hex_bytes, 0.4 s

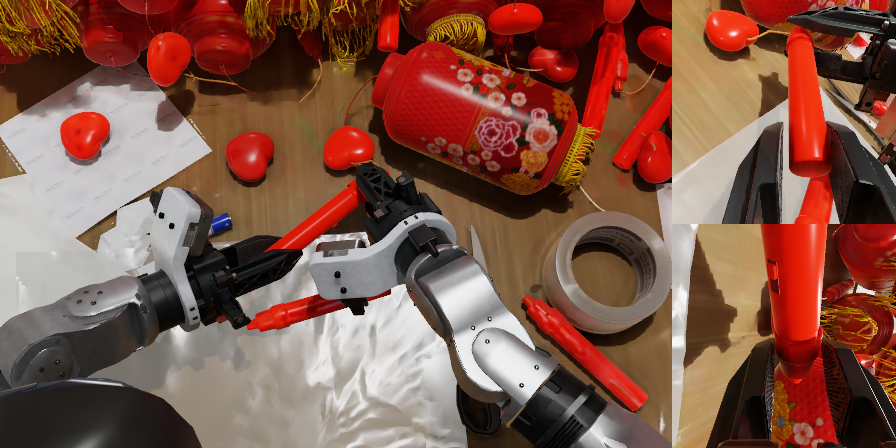R 24 700 272, -38 51 77, -25 -86 45, 24. L -52 693 210, 83 31 46, 55 -57 -61, 20. Camera 751, -1 95 32, 100 1 0

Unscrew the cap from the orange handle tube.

8097FE8077D27FF809FFF7D580F77E7DB80D7D0FFF
